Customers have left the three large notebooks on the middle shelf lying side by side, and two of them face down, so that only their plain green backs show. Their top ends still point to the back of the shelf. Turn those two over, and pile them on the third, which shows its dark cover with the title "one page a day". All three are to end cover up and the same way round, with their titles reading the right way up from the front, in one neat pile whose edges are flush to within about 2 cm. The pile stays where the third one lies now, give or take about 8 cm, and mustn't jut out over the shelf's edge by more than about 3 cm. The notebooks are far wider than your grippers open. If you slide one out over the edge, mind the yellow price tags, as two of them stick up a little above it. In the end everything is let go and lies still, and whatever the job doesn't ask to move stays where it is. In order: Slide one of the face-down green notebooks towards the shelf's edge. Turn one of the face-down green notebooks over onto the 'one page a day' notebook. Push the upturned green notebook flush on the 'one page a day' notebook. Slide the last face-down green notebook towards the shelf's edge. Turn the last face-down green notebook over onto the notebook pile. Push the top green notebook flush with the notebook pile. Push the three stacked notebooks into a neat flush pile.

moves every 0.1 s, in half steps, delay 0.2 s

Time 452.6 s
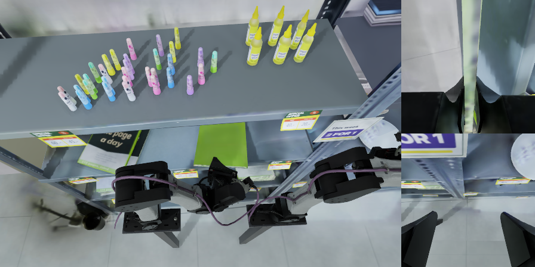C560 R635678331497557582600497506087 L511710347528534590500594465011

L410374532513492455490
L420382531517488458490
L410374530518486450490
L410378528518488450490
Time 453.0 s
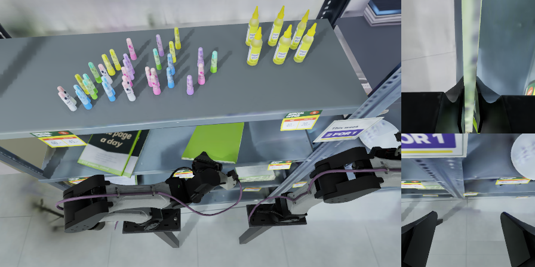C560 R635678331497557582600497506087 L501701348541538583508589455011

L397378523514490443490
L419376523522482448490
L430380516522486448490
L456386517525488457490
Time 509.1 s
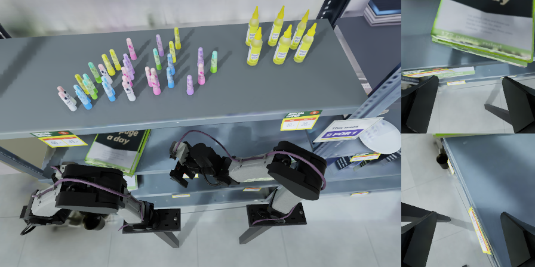C560 R471716339417547528532500595087 L395710329506542591600494496088

R526464499503500506500
R524464499505500509500
R524466501505500509500
R518468502505500509500
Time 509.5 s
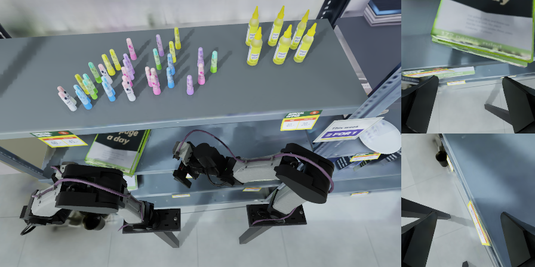C560 R475716339418549529533500594087 L395710329506542591600494496088

R511466505505500509500
R507464507505500511500
R507464507505500511500
R505462507507500513500
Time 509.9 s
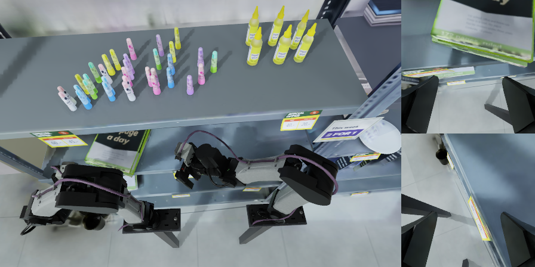C560 R477716338418550529533500594087 L395710329506542591600494496088

R505462507507500513500
R503466506505500511500
R499474506505498509500
R498486502502498504500
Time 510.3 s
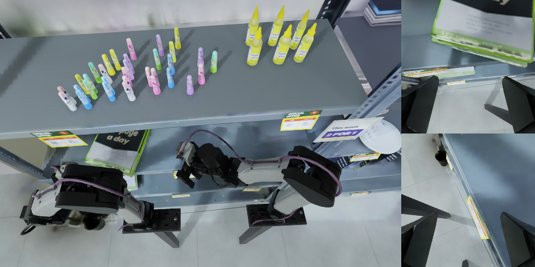C560 R478714338417548530534500594087 L395710329506542591600494496088

R496494498
R496496496
R496496496
R496496498
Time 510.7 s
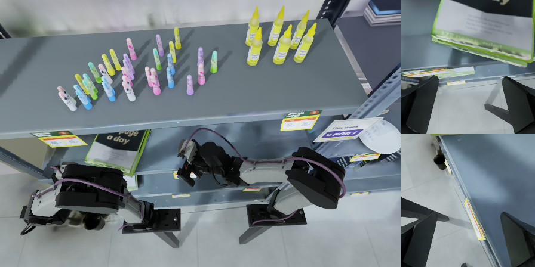C560 R478712339417546531534499594087 L395710329506542591600494496088

R498496498
R498496500
hold
hold
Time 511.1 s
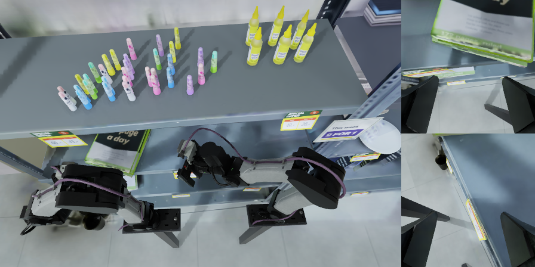C560 R478712339416546530533499594087 L395710329506542591600494496088

hold
hold
hold
hold
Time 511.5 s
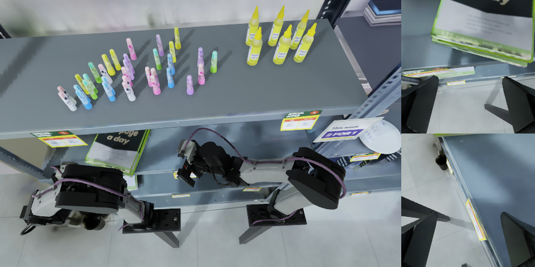C560 R478712339416546530533499594087 L395710329506542591600494496088

hold
hold
hold
hold
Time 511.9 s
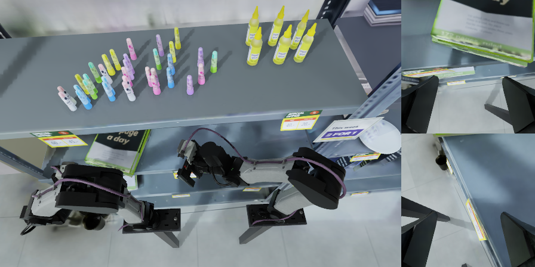C560 R478712339416546530533499594087 L395710329506542591600494496088

hold
hold
hold
hold
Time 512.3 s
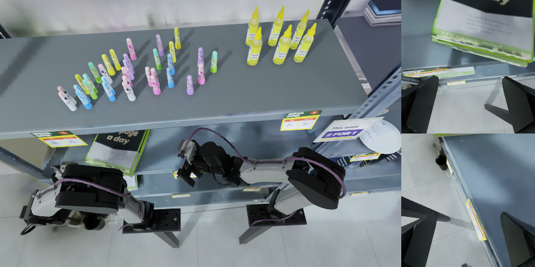C560 R478712339416546530533499594087 L395710329506542591600494496088

done
